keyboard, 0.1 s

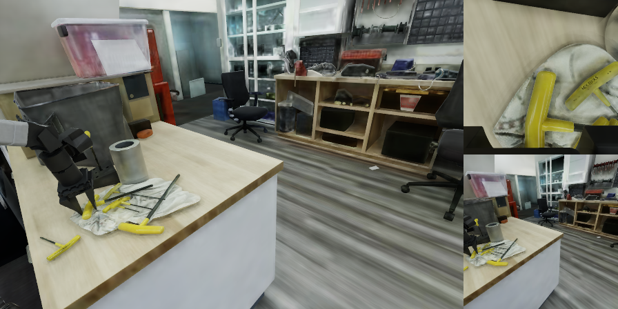R -464 411 533, 2 97 23, 88 -12 45, 36. Camera 442, -3 44 90, 100 7 0

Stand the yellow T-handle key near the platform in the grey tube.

-
